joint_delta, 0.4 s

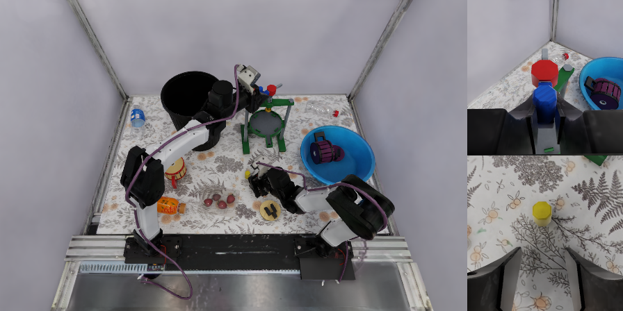R joints 43 86 20 34 2 2, 254 -72 34, 65 55 -53, 65 -76 0, 53. L joints -38 109 92 14 15 -1, 446 -87 329, 62 -79 -2, -78 -62 3, 16. Camera -177 8 961, 51 1 -86, 1 -100 -1

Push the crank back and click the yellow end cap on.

R502496503548510499499 L502507502508505504484
